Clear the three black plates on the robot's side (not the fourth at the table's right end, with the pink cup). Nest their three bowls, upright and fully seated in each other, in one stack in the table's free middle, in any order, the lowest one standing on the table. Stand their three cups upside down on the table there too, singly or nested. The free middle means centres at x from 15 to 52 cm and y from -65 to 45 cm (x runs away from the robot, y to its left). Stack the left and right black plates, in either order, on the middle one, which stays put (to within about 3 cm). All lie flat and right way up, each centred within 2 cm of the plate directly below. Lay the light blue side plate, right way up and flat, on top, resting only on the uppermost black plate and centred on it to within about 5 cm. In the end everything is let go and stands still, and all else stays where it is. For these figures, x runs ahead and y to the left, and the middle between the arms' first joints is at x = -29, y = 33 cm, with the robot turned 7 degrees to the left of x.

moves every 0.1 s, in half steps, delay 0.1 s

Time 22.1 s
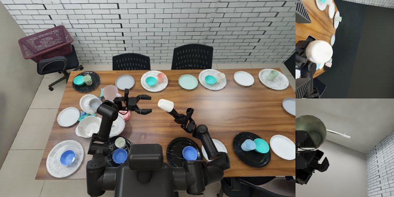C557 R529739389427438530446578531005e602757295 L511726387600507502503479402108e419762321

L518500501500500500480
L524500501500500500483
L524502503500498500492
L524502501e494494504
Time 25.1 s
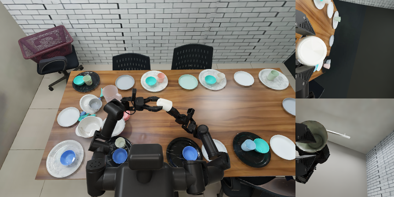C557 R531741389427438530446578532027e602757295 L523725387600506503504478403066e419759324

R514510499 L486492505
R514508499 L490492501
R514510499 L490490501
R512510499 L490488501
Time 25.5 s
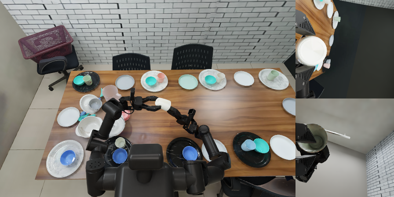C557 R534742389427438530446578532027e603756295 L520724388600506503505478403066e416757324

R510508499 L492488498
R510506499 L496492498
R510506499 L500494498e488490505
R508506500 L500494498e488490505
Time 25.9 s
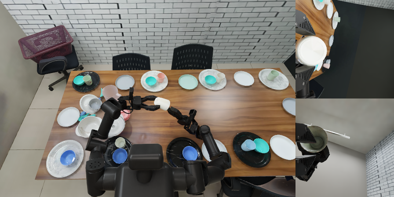C557 R536743389427438530446578532027e603756295 L519723388600506503504478402066e415757325

R508506500
R508504500
R506504500
R506504500
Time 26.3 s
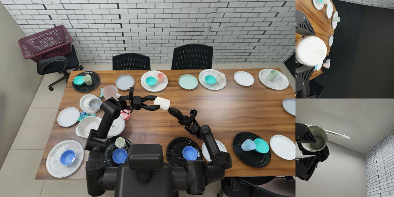C557 R537744389427438530446578532027e604755295 L519723388600506503504479402066e414756325

R504494500 L500490500
R502482500 L500480502
R500484498 L500484500
R502494498 L500492500
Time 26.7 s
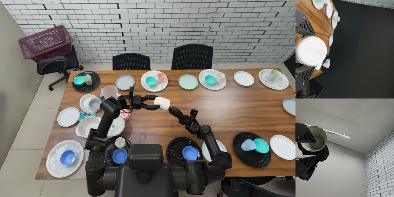C557 R537742389427438530446578531027e604755295 L519720388600506503504479402066e414755326

hold
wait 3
R496504498500500496500e504496500
R484512495503496484500e512484505
R471528490506490468500e521468517
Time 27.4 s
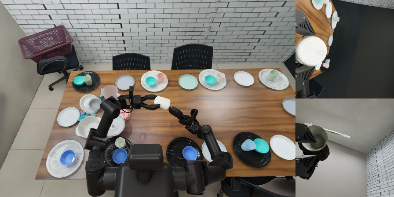C557 R536744388424442529450581531027e606752296 L519720388600506503504479402066e414755326

R469542488511486451500e532450526
R481560487514484437500e540432528
R509580487515486425500e546416523
R552596491517490415500e549404511
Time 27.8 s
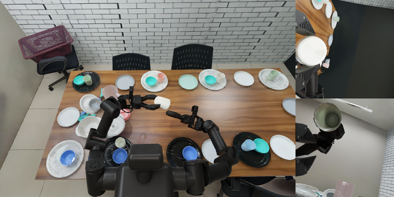C557 R533758385404479516486593535027e613740299 L519720388600506503504479402066e414755326

R604606494516494409500e550394499
R660602498516498405500e547388483
R716588497516504403500e544388465
R760564488514510405500e539394444
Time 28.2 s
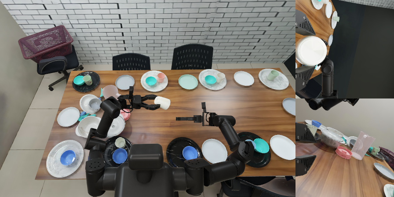C557 R564781384412545516547576545027e622719295 L519720388600506503504479402066e414755326

R791540468508516409500e531404424
R801514444505522416500e523420410
R796494418503526426500e514436399
R774486391500526436500e506454393
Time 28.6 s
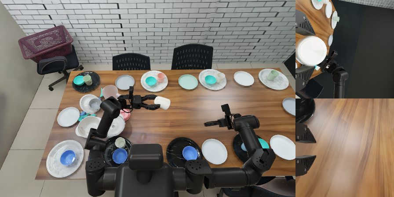C557 R626786373458587528588530538027e627703279 L519720388600506503504479402066e414755326

R741486373497526444500e498472396
R696488368497524456500e492488402
R653494372496522466500e489500413
R611502389497518476500e488506431
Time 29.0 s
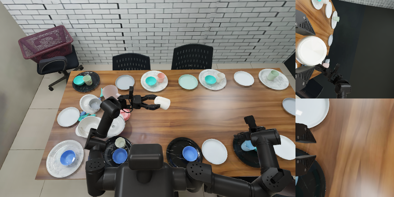C557 R670784346496596529598498521027e627698261 L519720388600506503504479402066e414755326

R571506418497512484500e489508449
R539506450497508490500e494508470
R511504483e497504490
hold
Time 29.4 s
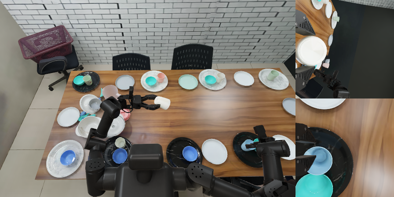C557 R680785334506596527598490515027e625699252 L519720388600506503504479402066e414755326

hold
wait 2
L504518500500502508490e496494504
L512566499503502524490e489484509
L510628501507504546490e479472513
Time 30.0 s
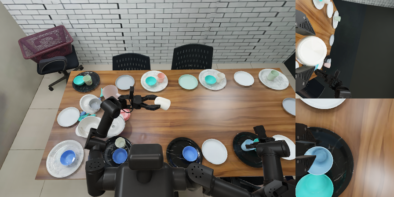C557 R680785334506596527598490515027e625699252 L520726388599513503505480402066e413753327

L494682502508504566490e471462518
L461710510509502576490e465454518
L419716515507502580490e463452514
L381704521507498580490e463452510
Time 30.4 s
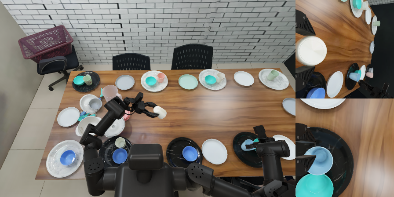C557 R680785334506596527598490515027e625699252 L512766390580560503511491401066e407746329

L367668524506496570490e464458506
L377622520503496554490e472466504
L415572513502498534490e482478501
L462528506501500514490e494490500
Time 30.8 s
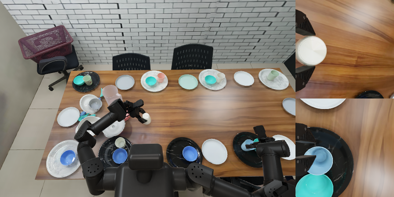C557 R680785334506596527598490515027e625699252 L490793394551586507515500401066e401739330

L490506503
L494500504
L494500504
L494500502
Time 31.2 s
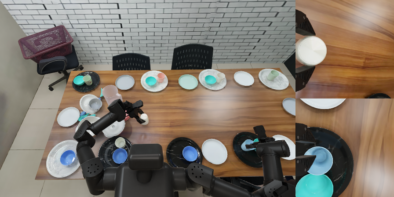C557 R680785334506596527598490515027e625699252 L489793394550586507515500401066e401739330

hold
hold
hold
hold
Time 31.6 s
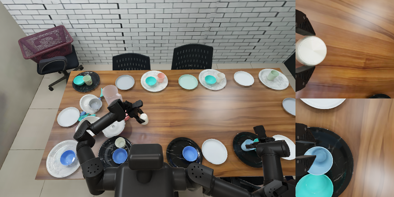C557 R680785334506596527598490515027e625699253 L488793394550586507515500401066e401738330

R498506502 L500504500
R496512504 L500510500
R496516506 L500514500
R496518506 L500518500
R498516504 L502516500
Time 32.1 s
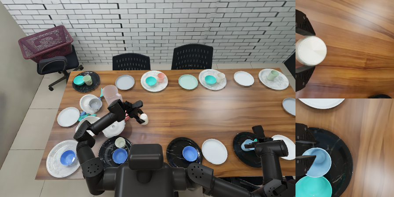C557 R679788336506596527598490515027e626700253 L488795394550587508515500401066e401739330

R498516504 L502516500
R500518504 L502516498
R502520504 L502516498
R504520504 L502514500
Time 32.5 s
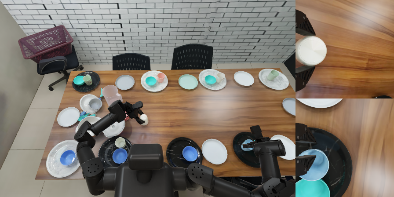C557 R678792337506596527598490515027e626701255 L488798394550587508515500401066e401740329

R504520504 L502512500
R504520504 L502510500
R504520504 L502508498
R502518502 L502508500
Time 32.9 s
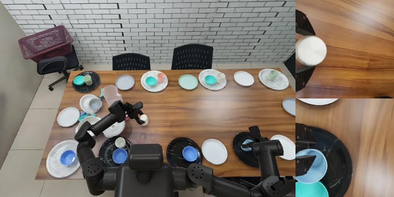C557 R679796338505596527598490515027e627702257 L488799394550587508515500401066e401741329

R502514500 L502508500
R504506500500500500473 L502508500
R504502500500500500473 L502508498
R504500498500500500482 L502508498
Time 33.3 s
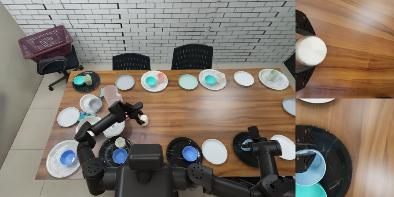C557 R679797339505596528598490516005e627703258 L488800394550587508515500401066e401741329

R502500498500500500495 L502508500
R502500496500502500495 L500506500500500500525
R502500496500502500495 L502504500500500500525
L502504498500500500521
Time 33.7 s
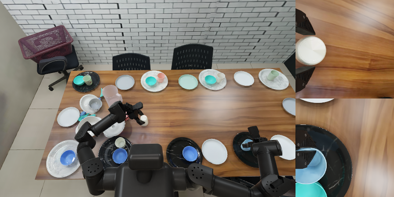C557 R679797339505596528598490515005e627703258 L488800394550587508515500401081e401741329

L502504498500500500509
L502504498
hold
hold
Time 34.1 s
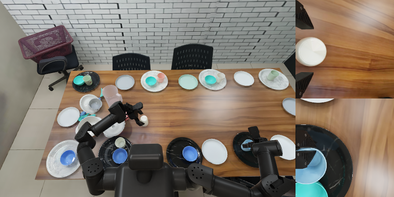C557 R679797339506596528598490515005e627702257 L488801394549587508515500401090e401741329

hold
R500490500
R500480500
R500472504 L500490500
R500472502 L500480500
R500472502 L500474502
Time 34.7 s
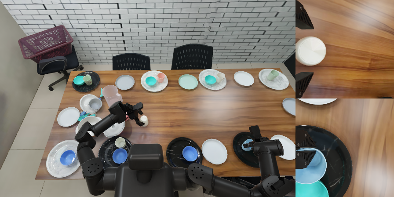C557 R679793338505596527598490515005e627702256 L488800394549587507515500401090e401741329

R502474502 L498472504
R500474502 L498472502
R500472502 L498470502
R502472502 L498470502
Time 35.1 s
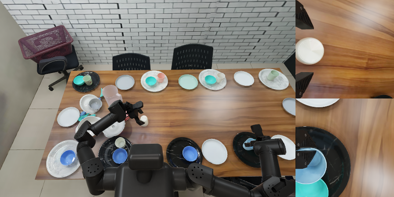C557 R679788338505596527598490515005e626701256 L489795394549587507515500401090e401739330

R502472502 L498472502
R500472502 L498472502
R500472502 L498472502
R500474502 L496470504
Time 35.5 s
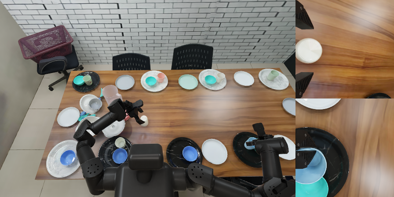C557 R679783338505596528598490515005e626699255 L489791394549587507515500401090e401737331

R502474500 L498472502
R500482502 L498480502
R500492502 L498490502
L498496500
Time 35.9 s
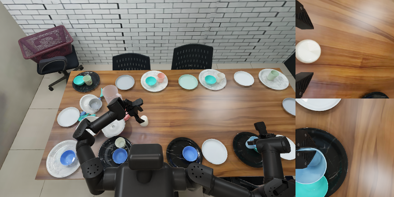C557 R679780339506596528598490515005e626699254 L489787394549587508515500401090e401736331

L498496500
L498496500
L498496502
L498496502
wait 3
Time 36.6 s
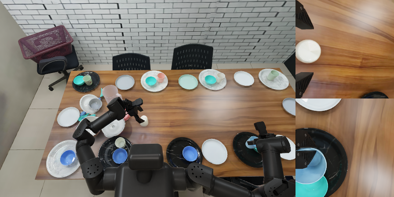C557 R679779339506596528598490515005e626698255 L488787394549587508515500401090e401736331

hold
R492502506500498502495e500498506
R471504522500492508495e503498510
R439508544503486516495e503496518
R406510562507482522495e505496524
R372512574508478528495e506494530
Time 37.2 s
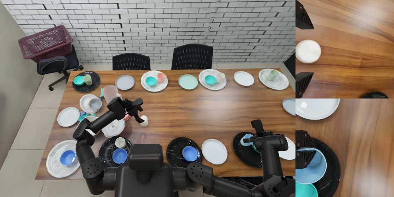C557 R667781346493595530597500523005e627698258 L488787394549587508515500401090e400735331

R341512580508472536495e506496540
R313508580509468542495e507498546
R292500571509468548495e505502548
R271490562507468556495e505508552
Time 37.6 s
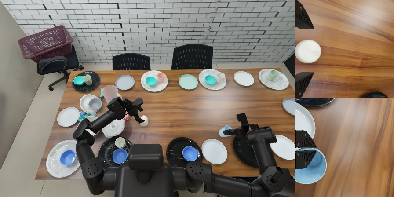C557 R628781363458585532586526544005e628698266 L488787394549587508515500401090e400735331

R265478548508470560495e503512556
R262460535506472564495e501518554
R271444518504476570495e499524554
R284426511502480572495e497530552
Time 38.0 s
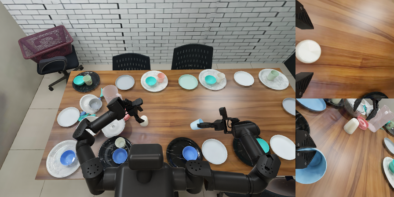C557 R579771371418552524555558561005e628701277 L488787394549587508515500401090e400735331

R310416504500484572495e495536548
R336402504499490574495e495540544
R368402506494496572495e492542539
R398402510492502569495e492542533
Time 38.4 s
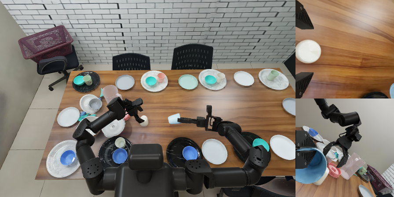C557 R544750373402502517512577563005e627709286 L488787394549587508515500401090e400735331

R427408514492506565495e491544525
R455422519490508559495e489548519
R475438524487510555495e489548513
R491450525487512547495e491542509
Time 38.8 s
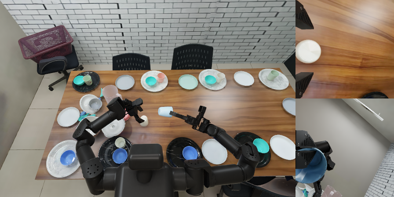C557 R534732378411461524481579558005e625717290 L488787394549587508515500401090e400735331

R501464522488510539495e492534506
R507474522490510533495e492526504
R507484518491508523495e494520502
R502494508495504512495e496512500
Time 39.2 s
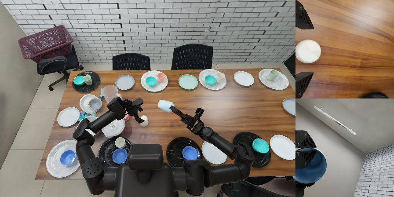C557 R535726382425443534466577554005e624723291 L488787394549587508515500401090e400735331

R502498504e498506500
hold
hold
hold
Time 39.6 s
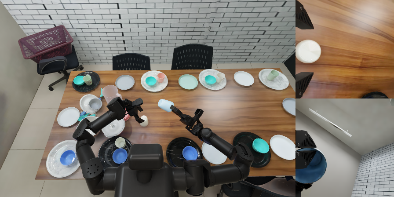C557 R535726383426442535465577554005e623724291 L488787394549587508515500401090e401736331

hold
L514492495498500494500e502504498
L547466483495502478500e504516496
L586430471493506456500e507530490
L606390463492506438500e509542483
L598354468489504427500e511550477
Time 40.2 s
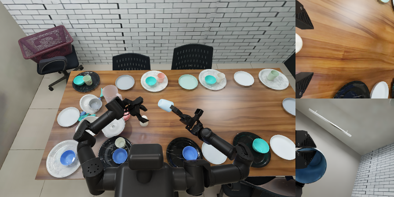C557 R535726383426442535465577554005e623724291 L504772389572569501510491401090e402741329

L573328480491500422500e512554473
L536322494491494424500e510552469
L504334502492492430500e506546470
L483368509495490446500e506538474
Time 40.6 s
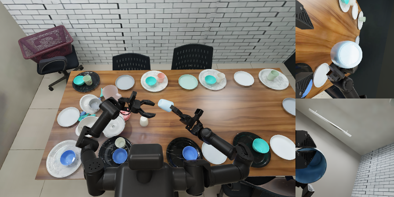C557 R535726383426442535465577554005e623724291 L513736386598521499504480402090e403749325

L481422509496494468500e505524484
L490470503499498486500e502510492
hold
L502506500
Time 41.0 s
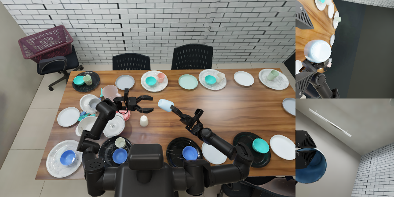C557 R535726383426442535465577554005e623724291 L510725387600506502503479402090e404753322

L502504500
L502504500
L502504500
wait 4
L510502499
L520502501
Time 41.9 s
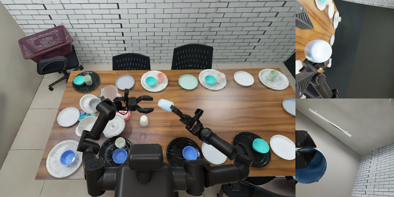C557 R535726383426442535465577554005e623724291 L511726387600506502504479402090e405753322

L524502499
L522500501
L522498501
L522498501
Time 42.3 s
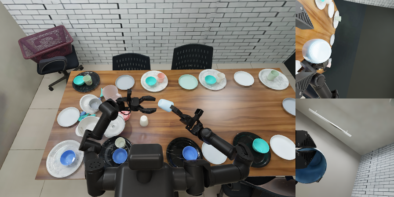C557 R535726383426442535465577554005e623724291 L516726387600506502503478402090e407754323

L522500503
L524500503
L524498501
L522498501
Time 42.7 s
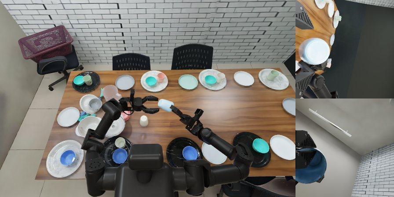C557 R535726383426442535465577554005e623724291 L521727387600506502503478402090e411754325

L522498503
L522498503
L514496501
L504496502500500500460
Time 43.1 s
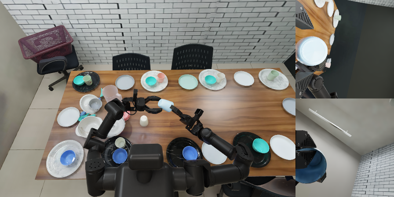C557 R535726383426442535465577554005e623724291 L525727387600506502503478402090e413754326

L498496502500500502460
L498496500500500500462
L498496502502500500479
L498496502502500500480
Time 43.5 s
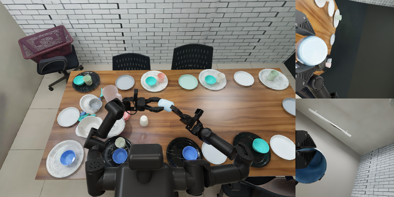C557 R535725383426442535465577554005e623724291 L525727387600507502503478402066e413754326

L498498500500500500480
R500500500500500500523
R500500500500500500523
R500500500500500500519
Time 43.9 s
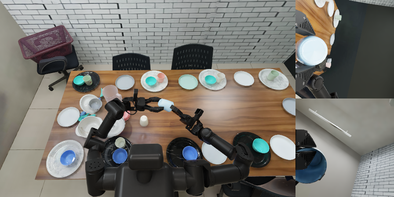C557 R535725383426442535465577554020e623724291 L525727387600507502503478402066e413754326

R500500500500500500508
hold
hold
hold
